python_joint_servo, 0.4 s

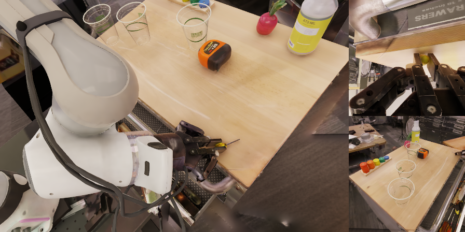R joints -122 -56 105 -154 153 128 -111, 433 -270 15, 71 -32 -63, 41 91 0, 15. Camera 320 -372 451, 20 46 -86, 71 -68 -20
arm.servo_j([-2.124, -0.979, 1.834, -2.688, 2.675, 2.242, -1.929])
arm.gripper.move(0.015)

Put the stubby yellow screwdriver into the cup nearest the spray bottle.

arm.servo_j([-1.912, -0.866, 1.557, -2.651, 2.081, 2.445, -1.529])
arm.gripper.move(0.000)
